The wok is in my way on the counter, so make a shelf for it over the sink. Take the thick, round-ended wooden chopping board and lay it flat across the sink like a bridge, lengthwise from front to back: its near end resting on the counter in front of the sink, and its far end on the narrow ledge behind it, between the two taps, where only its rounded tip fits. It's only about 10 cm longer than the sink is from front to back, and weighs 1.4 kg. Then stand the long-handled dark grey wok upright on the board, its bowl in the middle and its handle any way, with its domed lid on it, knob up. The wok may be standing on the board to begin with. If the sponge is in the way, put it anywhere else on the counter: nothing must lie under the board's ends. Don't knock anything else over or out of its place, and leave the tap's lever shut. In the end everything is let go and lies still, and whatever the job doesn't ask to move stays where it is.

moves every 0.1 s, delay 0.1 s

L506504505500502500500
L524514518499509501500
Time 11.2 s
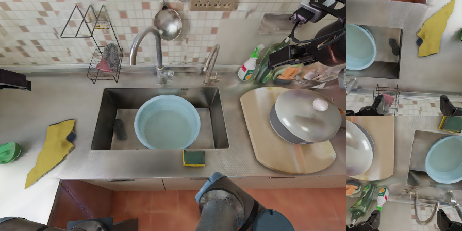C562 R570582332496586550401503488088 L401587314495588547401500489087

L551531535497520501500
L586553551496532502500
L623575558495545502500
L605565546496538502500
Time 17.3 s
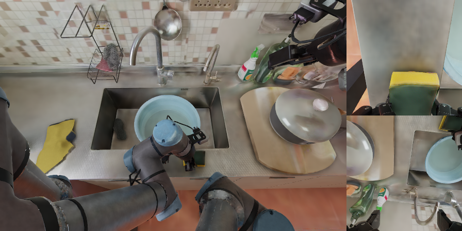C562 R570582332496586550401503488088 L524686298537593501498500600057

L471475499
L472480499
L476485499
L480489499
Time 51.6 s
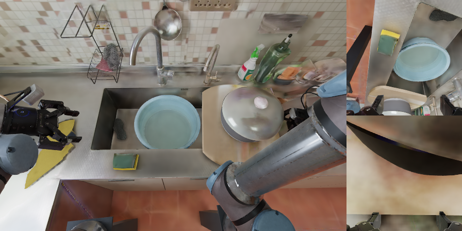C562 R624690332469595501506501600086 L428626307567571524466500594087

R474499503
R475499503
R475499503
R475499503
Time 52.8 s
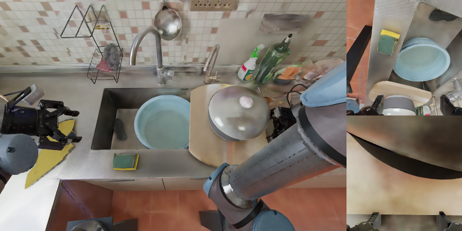C562 R609690333469595501506501600086 L428626307567571524466500594087

R487499502
R488499502
R489499502
R490499502
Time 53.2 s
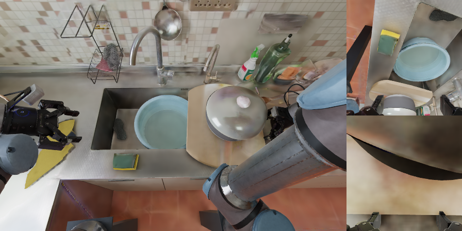C562 R606690334469595501506501600086 L428626307567571524466500594087

R491499501
R492499501
R493499501
R493500501
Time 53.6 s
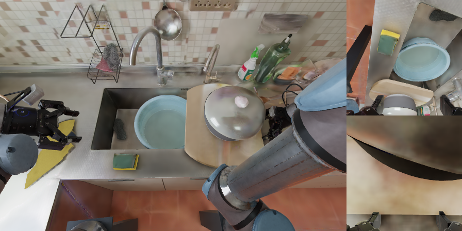C562 R604690334469595501506501600086 L428626307567571524466500594087

R493500501
R494500501
R494499501
R494499501
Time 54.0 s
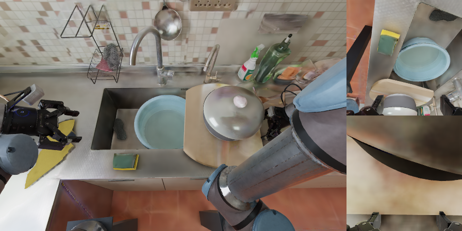C562 R603690334469595501506501600086 L428626307567571524466500594087

R494499501
R494499501
R494499501
R494499501
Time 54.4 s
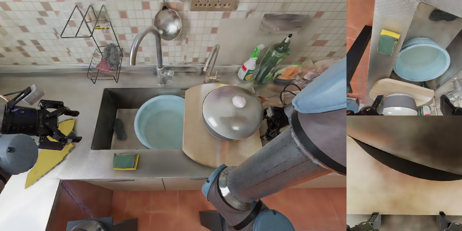C562 R602690334469595501506501600086 L428626307567571524466500594087

R494499501
R494499501
R495499501
R497499501
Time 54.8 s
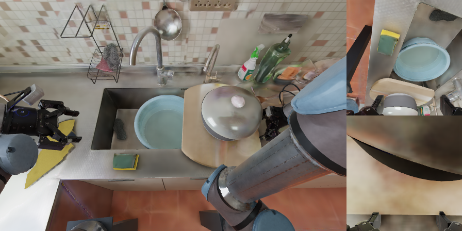C562 R601690334469595501506501600086 L428626307567571524466500594087

R497499501
R498500501
R498500501
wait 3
R492499501501502502500
R487499501501502503500
R481499501501503505500
R477499502501503506500
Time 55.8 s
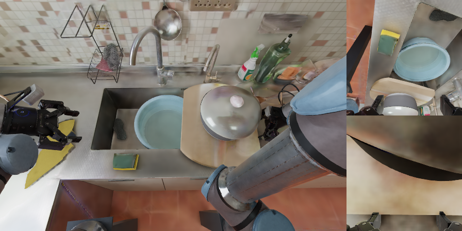C562 R599690334468595502507500600086 L428626307567571524466500594087

R479499501501503506500
R478499503501502506500
R477499503501501507500
R480499504501501506500
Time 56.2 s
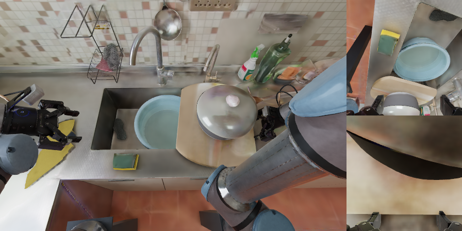C562 R595690334464593503509500600086 L428626307567571524466500594087

R479499504501500507500
R478499505501500507500
R480500504500500507500
R479500505500500506500
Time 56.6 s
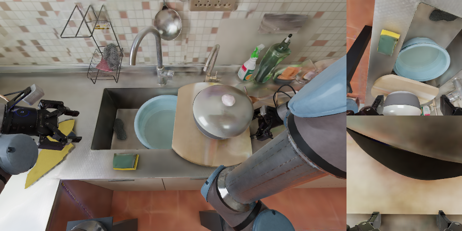C562 R590690335459591504510500600086 L428626307567571524466500594087

R478500505500500506500
R481499505500500505500
R479499506500500504500
R478499506
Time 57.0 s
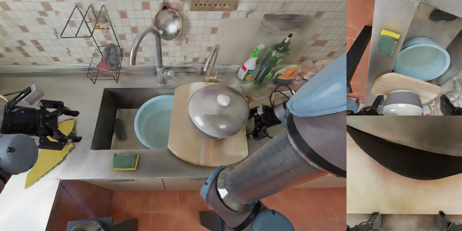C562 R585690336455589504510500600086 L428626307567571524466500594087

R481499506
R480500506
R479500507
R481500506
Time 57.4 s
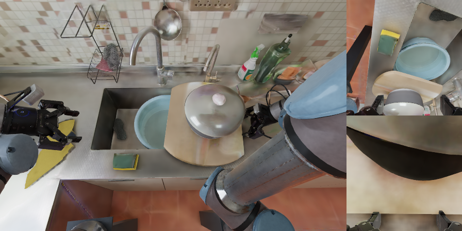C562 R581690337454589504510501600086 L428626307567571524466500594087

R480500507
R480500508
R482500508
R482500508
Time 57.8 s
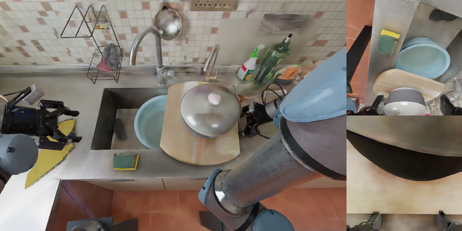C562 R577690339454589504510501600086 L428626307567571524466500594087

R482500509
R482499509
R483499509
R484499509
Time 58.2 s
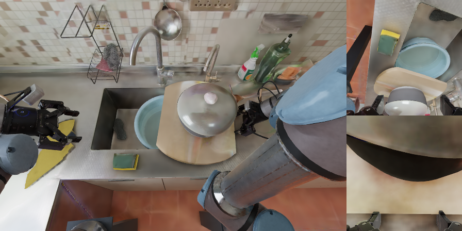C562 R572690341454588504510501600086 L428626307567571524466500594087

R486499510501499500500
R487499509
R490500508
R491500507
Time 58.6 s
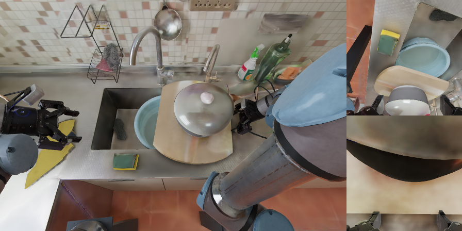C562 R569690343454589504509500600086 L428626307567571524466500594087

R492500507
R492499507500499501500
R492499507
R493499506
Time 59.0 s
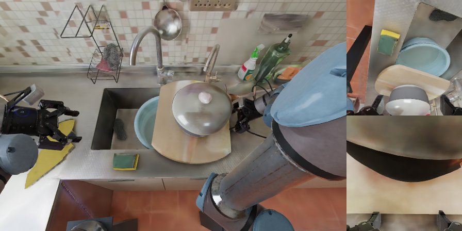C562 R568690344454589504509500600086 L428626307567571524466500594087

R493499505500498500500
R493499505
R494499504
R495500504
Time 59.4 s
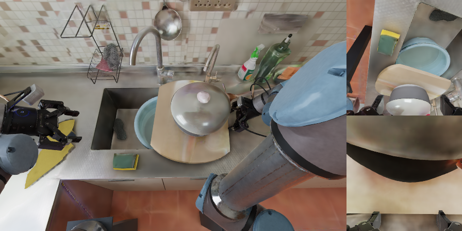C562 R566690345453588503508500600086 L428626307567571524466500594087

R495500504
R496500504
R496500504
R496499504
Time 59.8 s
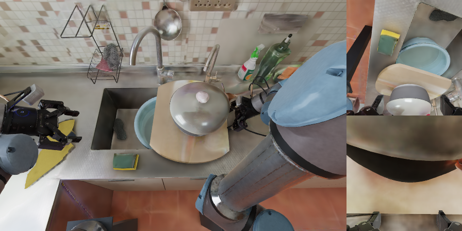C562 R565690346454589503507500600086 L428626307567571524466500594087

R496499503
R496499503500499501500
R496499503
R495500504
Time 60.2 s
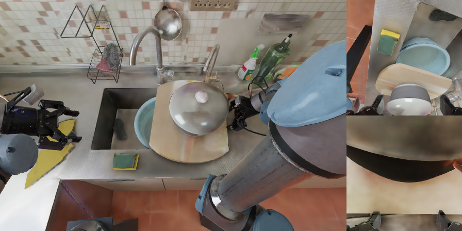C562 R564690347454589503507500600086 L428626307567571524466500594087

R495500504
R495500504
R495500503
R496499502
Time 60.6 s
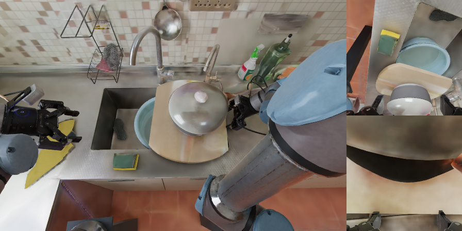C562 R564690347453588502506500600086 L428626307567571524466500594087

R497499502
R498499502
R499499501
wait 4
R500497498501501502500
R501494494501503504500
R503487485502507508500
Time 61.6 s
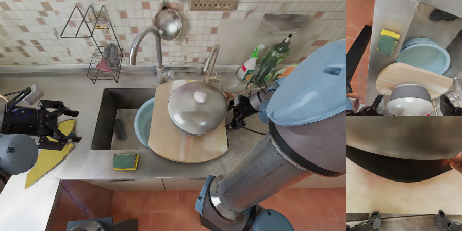C562 R563690347453588503506500600086 L428626307567571524466500594087

R505481477502510512500
R500473475503514516500
R494466475503516519500
R488470483503514516500
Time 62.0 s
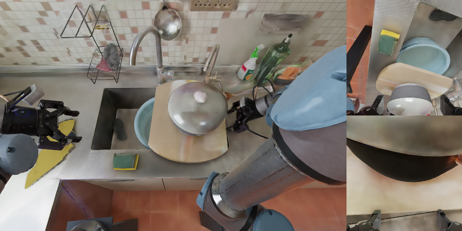C562 R564686343445583508514500599086 L428626307567571524466500594087

R483475490503511513500
R480481496502508509500
R478485499502506506500
R482489501501504504500
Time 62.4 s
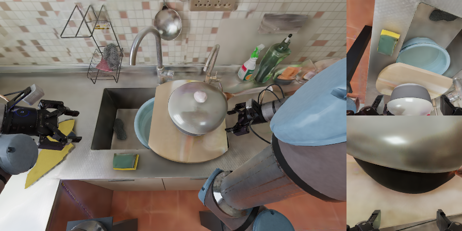C562 R560679340437576515523500597086 L428626307567571524466500594087

R482492502500502503500
R482494504
R482496504
R485497504
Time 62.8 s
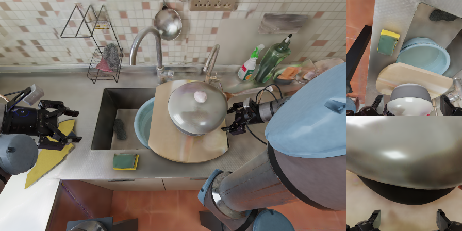C562 R556677340435574517526501597086 L428626307567571524466500594087

R485498504
R486498504
R486498504
R487499504
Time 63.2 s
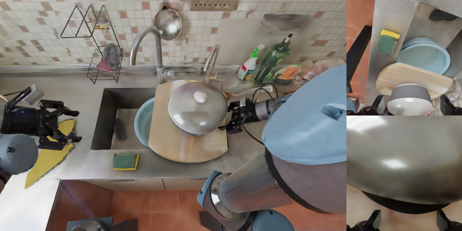C562 R553677340435574517526501597086 L428626307567571524466500594087

R489499503
R490499502
R491499502
R491499502
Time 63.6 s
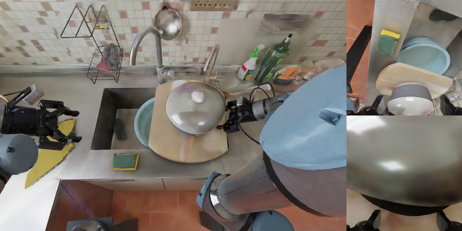C562 R550677341435574517526501597086 L428626307567571524466500594087

R491499502
R491499502
R492499502
R493500502
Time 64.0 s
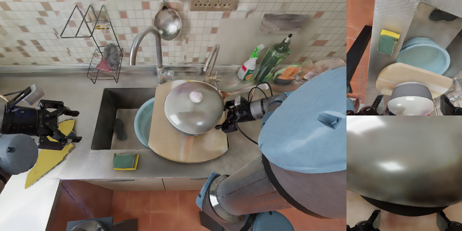C562 R548677342435574517526501597086 L428626307567571524466500594087

R494500502
R494500501
R495500501
R495500501
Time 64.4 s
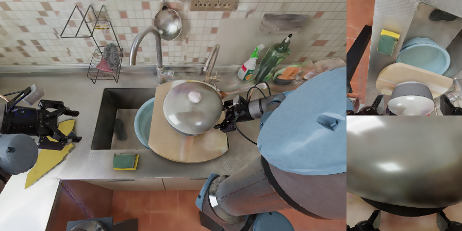C562 R547677342435574517526501597086 L428626307567571524466500594087

R495500501
R495499501
R494499501
R494499501
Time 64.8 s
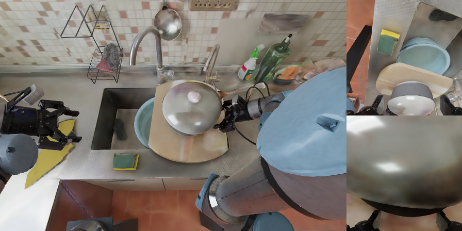C562 R546677342435574517526501597086 L428626307567571524466500594087

R494500501
R495500501
R495500501
R495500501
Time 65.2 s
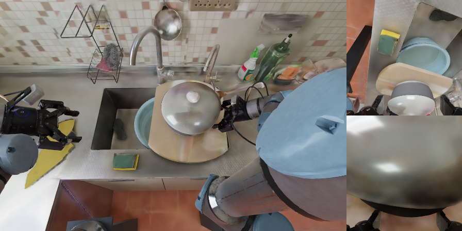C562 R545677342435574517526501597086 L428626307567571524466500594087

R496500501
R497499501
R498499501
R498499501
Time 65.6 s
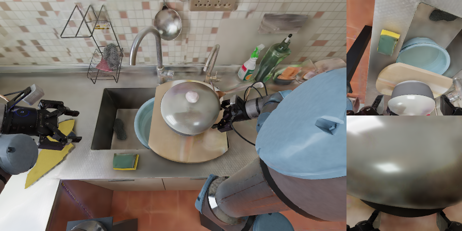C562 R544677343435574517526501597086 L428626307567571524466500594087

hold
hold
hold
hold
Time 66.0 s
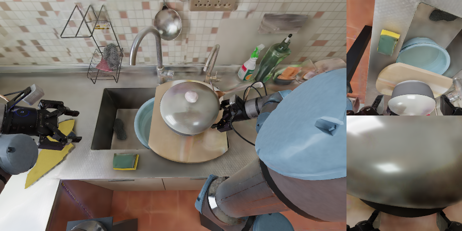C562 R544677343435574517526501597086 L428626307567571524466500594087

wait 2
R505496499
R509491498
R517482495
R523474493
R530465490
R535458488
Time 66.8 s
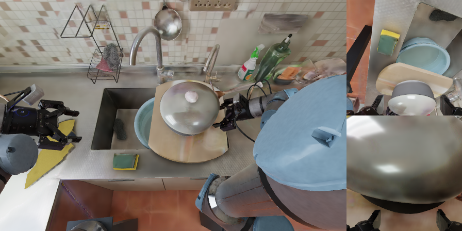C562 R547673342435574517526501597086 L428626307567571524466500594087

R541450486
R546443484
R549439483
R550436482
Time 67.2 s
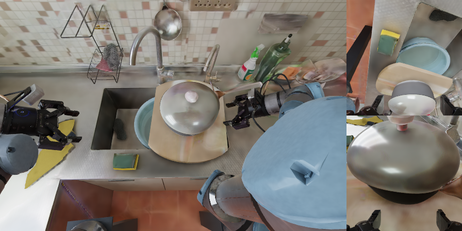C562 R556661340435574517526501597086 L428626307567571524466500594087

R547439482
R544443483
R536453486
R529463488
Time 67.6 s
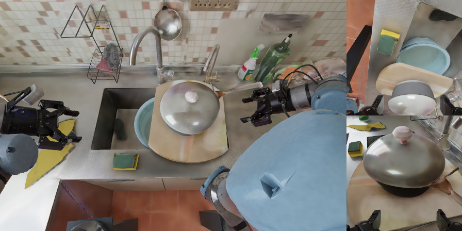C562 R568647336435574517526501597086 L428626307567571524466500594087

R519475492
R512485494
R506492496
R503497498
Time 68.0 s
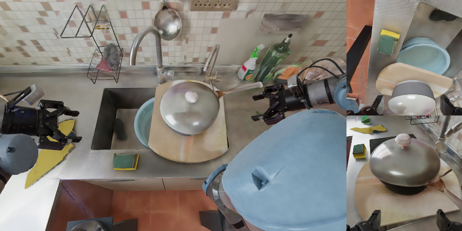C562 R573640334435574517526501597086 L428626307567571524466500594087

R501499498
R501500499
hold
hold
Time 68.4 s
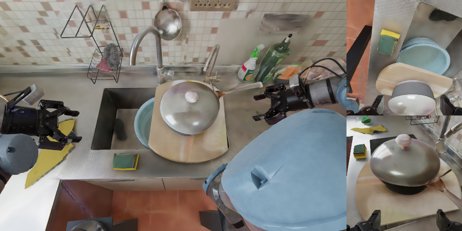C562 R574639334435574517526501597086 L428626307567571524466500594087

hold
hold
hold
hold
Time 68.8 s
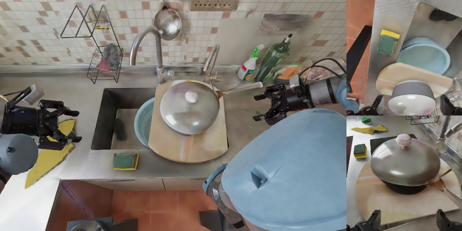C562 R574639333435574517526501597086 L428626307567571524466500594087

hold
hold
hold
hold
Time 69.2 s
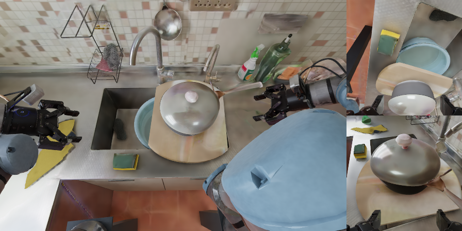C562 R574639333435574517526501597086 L428626307567571524466500594087

hold
hold
hold
hold
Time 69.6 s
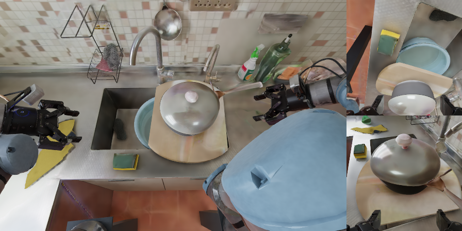C562 R574639333435574517526501597086 L428626307567571524466500594087

done
